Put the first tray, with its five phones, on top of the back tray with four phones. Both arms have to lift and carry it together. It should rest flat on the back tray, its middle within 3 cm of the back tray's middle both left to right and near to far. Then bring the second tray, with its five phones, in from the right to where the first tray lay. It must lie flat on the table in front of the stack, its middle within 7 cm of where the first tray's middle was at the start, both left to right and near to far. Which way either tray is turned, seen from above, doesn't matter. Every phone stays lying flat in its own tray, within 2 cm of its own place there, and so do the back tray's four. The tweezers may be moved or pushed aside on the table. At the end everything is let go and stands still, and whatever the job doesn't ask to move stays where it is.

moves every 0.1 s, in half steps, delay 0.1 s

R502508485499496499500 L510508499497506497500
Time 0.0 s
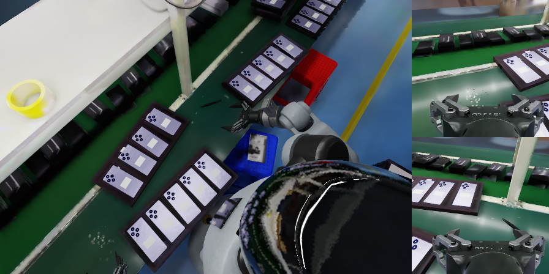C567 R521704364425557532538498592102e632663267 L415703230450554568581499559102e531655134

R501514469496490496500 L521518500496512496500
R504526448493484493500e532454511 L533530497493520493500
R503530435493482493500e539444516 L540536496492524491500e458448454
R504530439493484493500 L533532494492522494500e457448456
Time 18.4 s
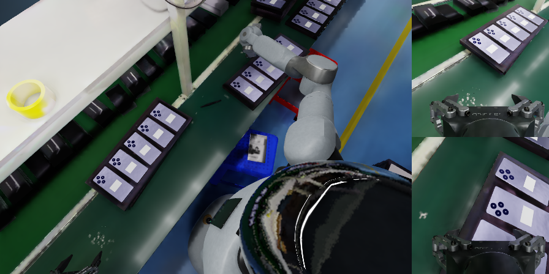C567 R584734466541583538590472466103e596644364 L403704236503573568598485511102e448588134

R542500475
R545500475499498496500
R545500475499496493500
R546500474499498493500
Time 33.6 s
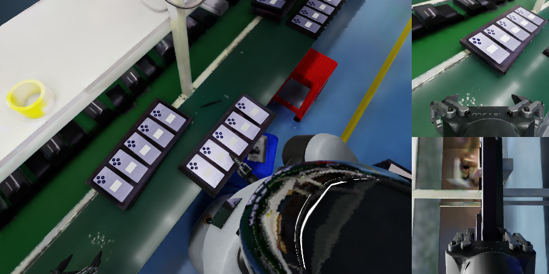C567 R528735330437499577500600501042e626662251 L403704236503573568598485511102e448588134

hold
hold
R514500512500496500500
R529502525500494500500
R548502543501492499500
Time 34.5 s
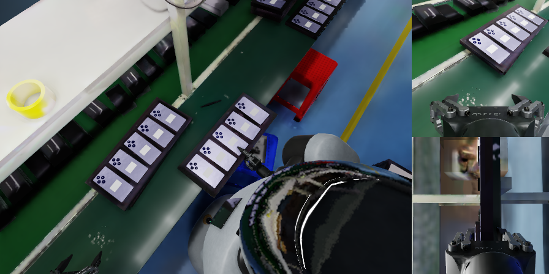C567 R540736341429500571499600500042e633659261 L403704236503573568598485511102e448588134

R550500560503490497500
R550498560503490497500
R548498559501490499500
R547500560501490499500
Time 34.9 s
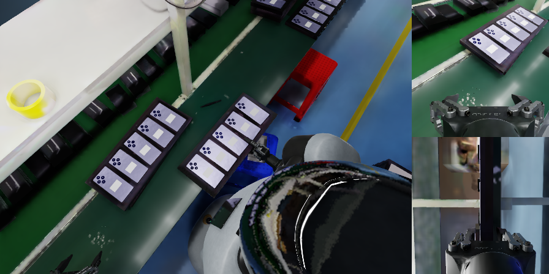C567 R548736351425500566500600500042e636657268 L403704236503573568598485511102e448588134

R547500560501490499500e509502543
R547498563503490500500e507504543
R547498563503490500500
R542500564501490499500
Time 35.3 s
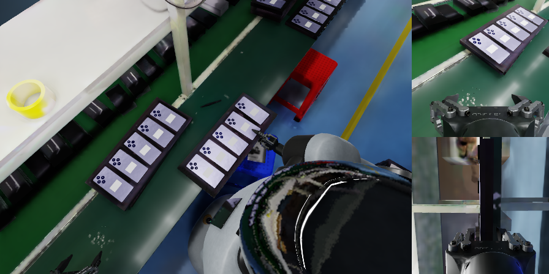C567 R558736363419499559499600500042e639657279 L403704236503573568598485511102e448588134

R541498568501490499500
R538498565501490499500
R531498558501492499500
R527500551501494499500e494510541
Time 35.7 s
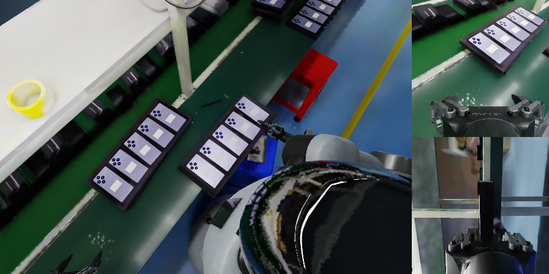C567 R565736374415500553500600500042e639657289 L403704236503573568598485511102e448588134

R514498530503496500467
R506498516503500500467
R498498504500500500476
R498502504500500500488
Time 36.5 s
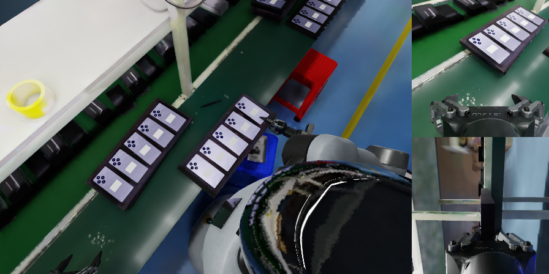C567 R567735378414499551499600501021e638659292 L403704236503573568598485511102e448588134

R492480494507500507490
R482482484503500506490
R463482463
R450482448
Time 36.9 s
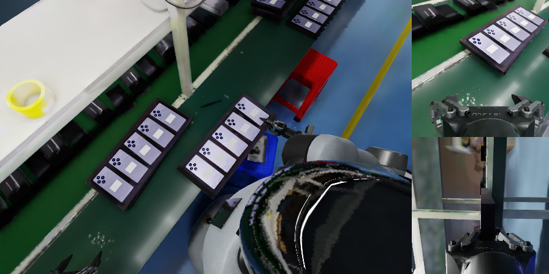C567 R566735375415497552498600503021e638659291 L403704236503573568598485511102e448588134

R459482461503498506490
R458482460503498506490
R454482455
R446482441503498506490e494506449
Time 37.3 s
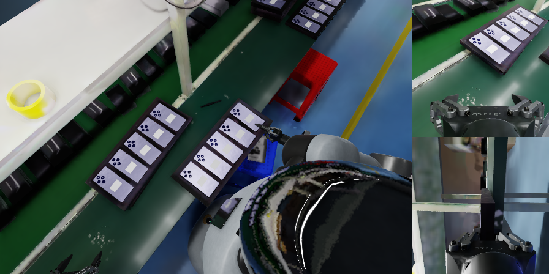C567 R558735366415497552498600503021e638659284 L403704236503573568598485511102e448588134

R445482440503498506490e491506446
R447480445
R448480450
R446482444
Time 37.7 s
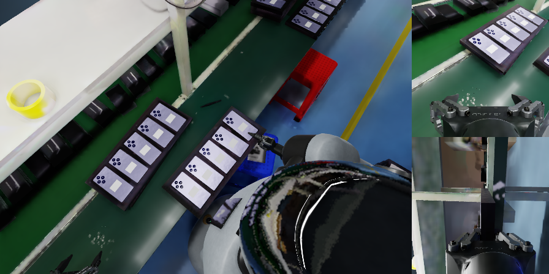C567 R550735355415497552498600503021e637659276 L403704236503573568598485511102e448588134

R446482441
R446482441
R447482442
R446482441
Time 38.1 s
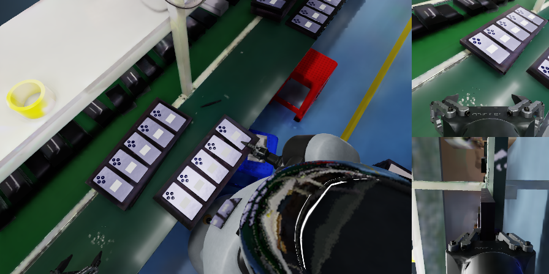C567 R540735343415497552498600503021e635660268 L403704236503573568598485511102e448588134

R447482442e483504458
R446482441e482504460
R446482444
R446482444
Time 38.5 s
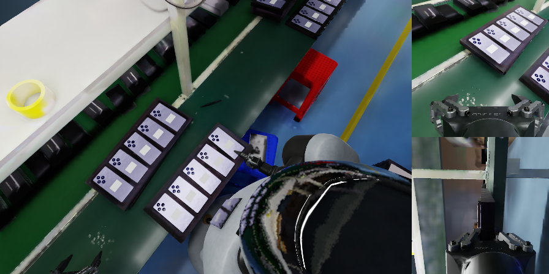C567 R531735332414497552498600504021e632660261 L403704236503573568598485511102e448588134

R447480442501496504490
R446480441501496504490
R447480442503498506490
R446482441501500507490
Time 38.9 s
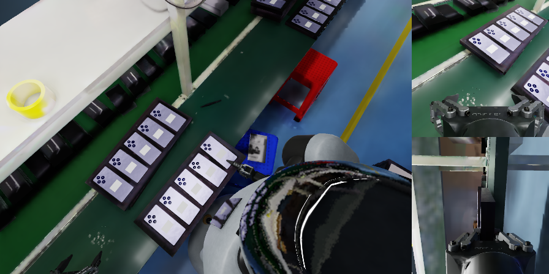C567 R524735322414497551499600503021e630661257 L403704236503573568598485511102e448588134

R445482442501498507490
R459480461
R470480476
R474480483
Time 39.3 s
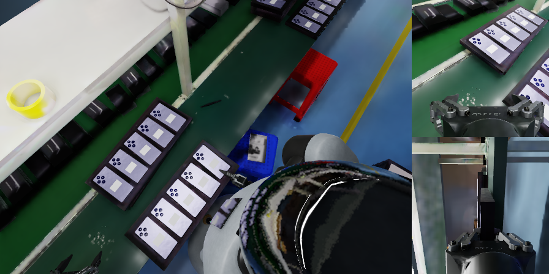C567 R516735312414497550498600503021e627661252 L403704236503573568598485511102e448588134

R477492486499500499490
R485502492495500494490
R493498498497500497522
R493496498499500501522
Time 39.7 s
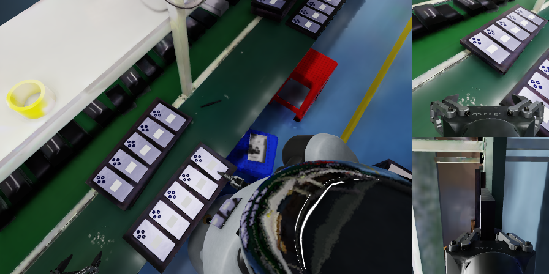C567 R514736310414501551501600500024e626661251 L403704236503573568598485511102e448588134

R496494498500500503518
R499494501501500501505
R499496501
R499496501
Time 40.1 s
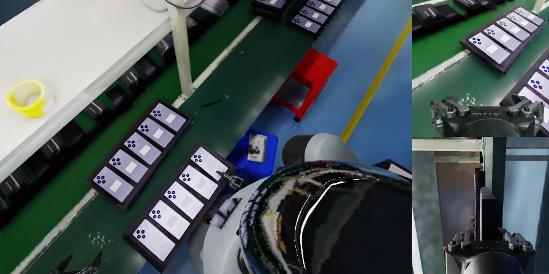C567 R513735310414500550500600500042e627661251 L403704236503573568598485511102e448588134

hold
R516498515
R534500528
R552504542
R559506544
R563506545
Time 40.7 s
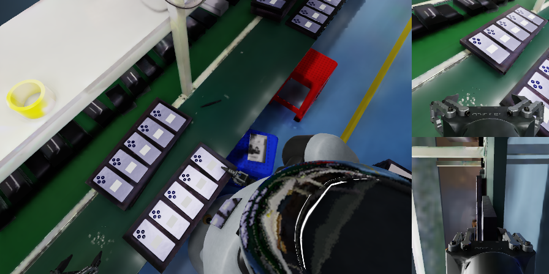C567 R520735316414499551499600501042e629660253 L403704236503573568598485511102e448588134

R540506529
R538494527500500497540
R547480533500500500540
R554476538501500499540
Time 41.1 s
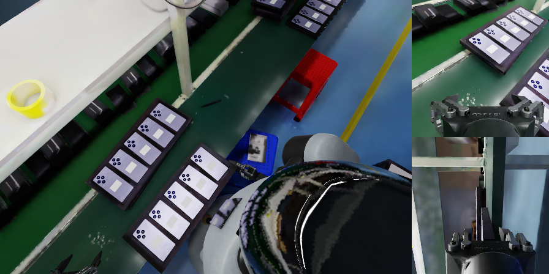C567 R529734323414499551499600500061e633656257 L403704236503573568598485511102e448588134

R545446532500500500531
R541414527500500500519
R528418518501498499510
R514434509
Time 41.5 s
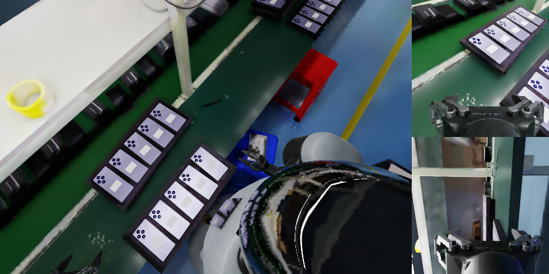C567 R537723329414499551500600501100e639647259 L403704236503573568598485511102e448588134

R504466504
R501488501
hold
hold
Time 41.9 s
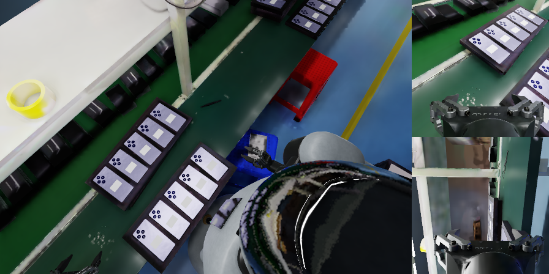C567 R538716330414499550500600501101e641641259 L403704236503573568598485511102e448588134

hold
hold
hold
hold
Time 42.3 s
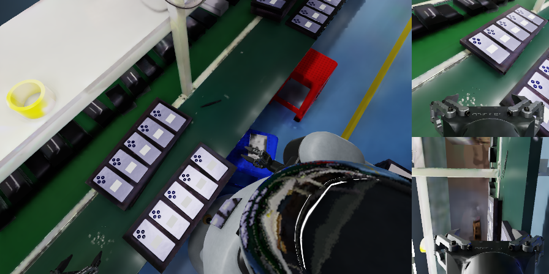C567 R538716330414499550500600501101e641641259 L403704236503573568598485511102e448588134

hold
hold
hold
hold
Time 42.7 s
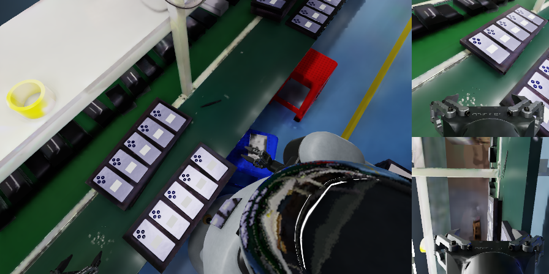C567 R538716330413499550500600501101e641640259 L403704236503573568598485511102e448588134

hold
hold
hold
hold
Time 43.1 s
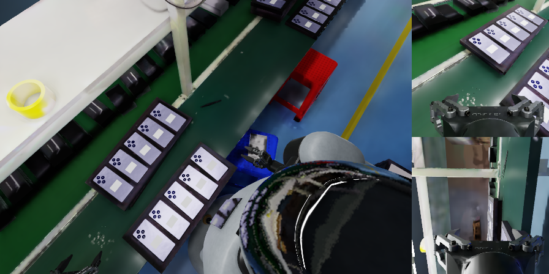C567 R538716330413499550500600501101e641640259 L403704236503573568598485511102e448588134

done
